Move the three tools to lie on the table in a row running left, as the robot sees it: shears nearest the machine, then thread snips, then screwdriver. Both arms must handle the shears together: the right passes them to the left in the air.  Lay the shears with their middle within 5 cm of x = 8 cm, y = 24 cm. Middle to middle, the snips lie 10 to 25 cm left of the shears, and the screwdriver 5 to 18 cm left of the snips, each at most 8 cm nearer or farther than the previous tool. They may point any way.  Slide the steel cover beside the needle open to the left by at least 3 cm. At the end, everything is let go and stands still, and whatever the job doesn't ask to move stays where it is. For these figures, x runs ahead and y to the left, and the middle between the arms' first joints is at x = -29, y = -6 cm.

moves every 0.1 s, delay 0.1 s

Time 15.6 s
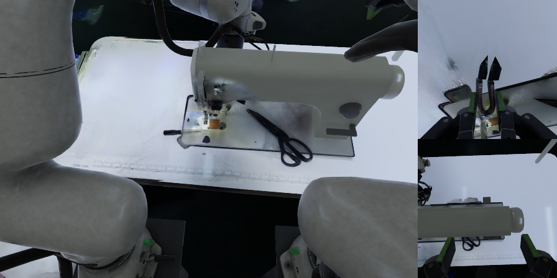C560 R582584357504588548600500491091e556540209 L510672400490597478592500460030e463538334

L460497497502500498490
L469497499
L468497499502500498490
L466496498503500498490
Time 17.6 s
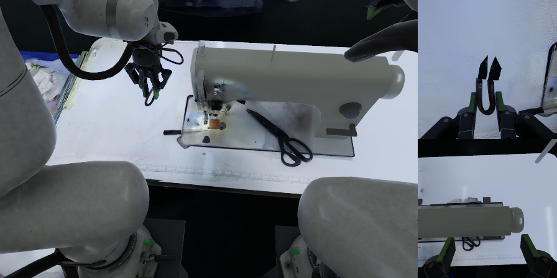C560 R582584357504588548600500491091e556540209 L454672387494597477596500474030e446524319

L463496496503501499490
L471496499503501499490
L469496498503501499490
L467497498
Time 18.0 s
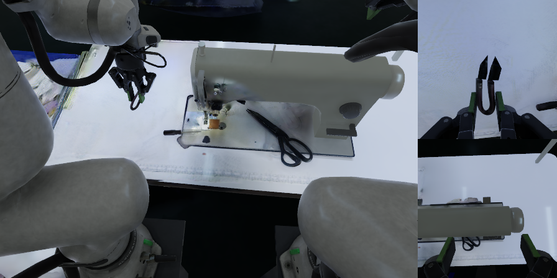C560 R582584357504588548600500491091e556540209 L442671383495597477597500477030e443523316

L462498496503501499490
L470498499
L468499498503501500490
L466500498
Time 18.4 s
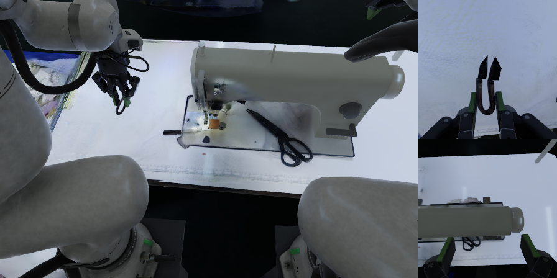C560 R582584357504588548600500491091e556540209 L432672380496597477598499480030e440522314

L462501497503501500490
L468501499502502500490
L471503500502502501490
L476505502503503501490
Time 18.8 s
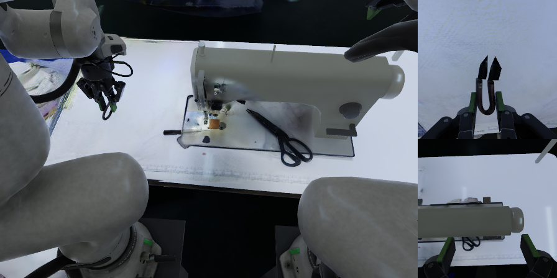C560 R582584357504588548600500491091e556540209 L422673376497597477599499483030e438522313

L478507503503504501490
L479508504502504501490
L480508505502504501490
L484507508502504501490
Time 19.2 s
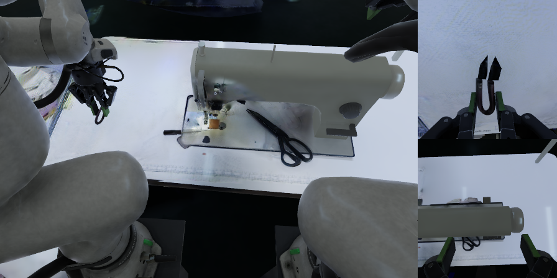C560 R582584357504588548600500491091e556540209 L417674373498597478599498485030e436522312

L488508510502505502490
L490510511501505502490
L491511511501505502490
L490513511501505502490
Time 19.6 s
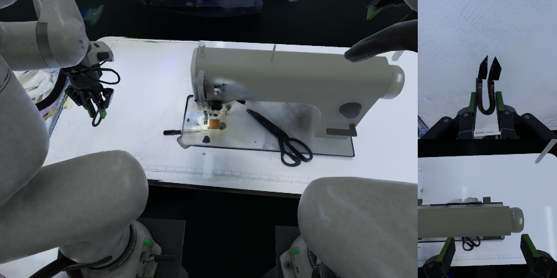C560 R582584357504588548600500491091e556540209 L415676372498598478599498486030e435522313

L489513511501505502490
L489511511502505502490
L490508512502505502490
L491505513501506502490
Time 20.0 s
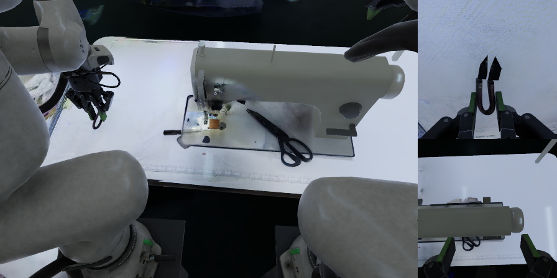C560 R582584357504588548600500491091e556540209 L414678372499598478599498486030e435523315

L492504512501506502490
L492503513501506502490
L492503513501506502490
L493503512501504501490
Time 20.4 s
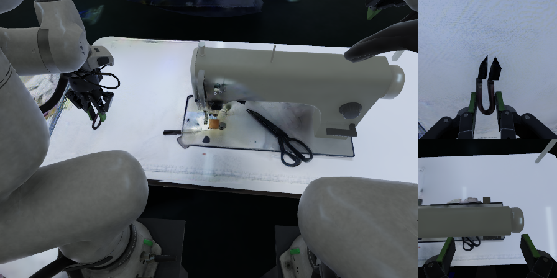C560 R582584357504588548600500491091e556540209 L414679372498598478599499485030e434523315

L495503510
L498502506
L499501503
hold
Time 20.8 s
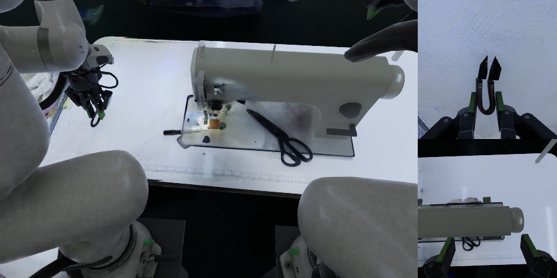C560 R582584357504588548600500491091e556540209 L412679375496598479598500481030e434524317

hold
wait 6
L501499499
L501499499
L501499499500500500517
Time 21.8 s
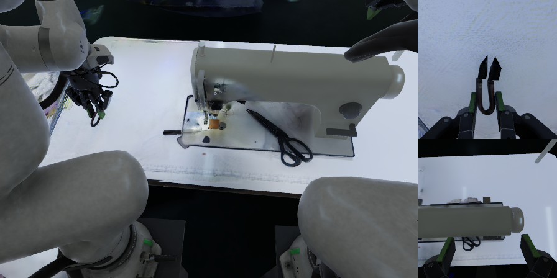C560 R582584357504588548600500491091e556540209 L412680375496598479598500481029e434525317

L501499499500500500517
L501499499500500500517
L501499499500500500510
hold
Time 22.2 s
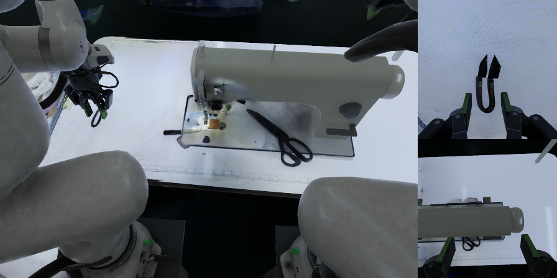C560 R582584357504588548600500491091e556540209 L412680375496598479598500481046e434525317

hold
hold
hold
L501500498
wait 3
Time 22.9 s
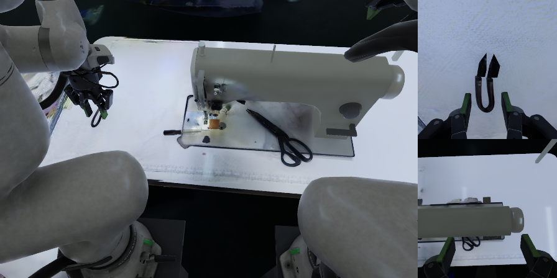C560 R582584357504588548600500491091e556540209 L412679375496598479598500481046e434524317

L501489503
L501478505
L509468505501505497500
L518461503501511493500
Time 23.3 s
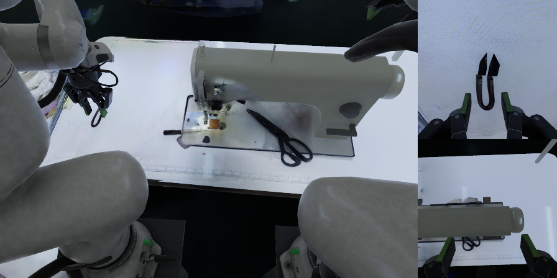C560 R582584357504588548600500491091e556540209 L412677376496598480598500480046e435523315

L528469498501517489500
L534479493502520487500
L535490489502522486500
L534496487502522486500
